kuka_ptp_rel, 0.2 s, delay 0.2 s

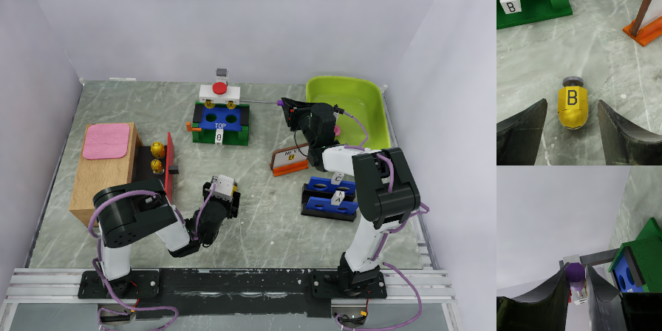R joints 15 105 52 40 3 93, 500 -149 180, 96 20 -21, -22 1 -98, 16. L joints -64 108 23 68 -43 -12, 265 24 47, 92 -32 -22, -33 -94 0, 55. Camera -178 0 946, 51 -3 -86, -1 -100 4

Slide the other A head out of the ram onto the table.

R: GRIP(9.1)
L: PTP_REL {A1 3.32, A2 2.74, A3 3.52, A4 3.12, A5 0.82, A6 3.22}
